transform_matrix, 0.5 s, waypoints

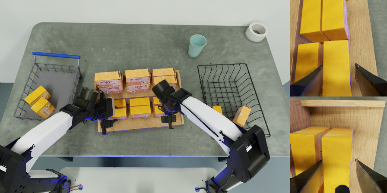R 307 -108 81, 23 2 -97, -97 -10 -23, 45. L 287 104 80, 25 -57 -79, -97 -11 -23, 45. Camera -10 1 883, 43 -2 -90, 0 -100 3
right matrix: 0.103 -0.967 0.232 0.307 -0.995 -0.101 0.018 -0.108 0.006 -0.232 -0.973 0.081; gripper: 0.045
left matrix: -0.043 -0.968 0.249 0.287 -0.817 -0.109 -0.566 0.104 0.575 -0.228 -0.786 0.080; gripper: 0.045

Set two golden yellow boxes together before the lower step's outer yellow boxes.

right matrix: 0.198 -0.958 0.209 0.307 -0.980 -0.199 0.018 -0.117 0.024 -0.208 -0.978 0.110; gripper: 0.046
left matrix: -0.037 -0.969 0.242 0.286 -0.821 -0.109 -0.561 0.111 0.570 -0.220 -0.792 0.106; gripper: 0.046
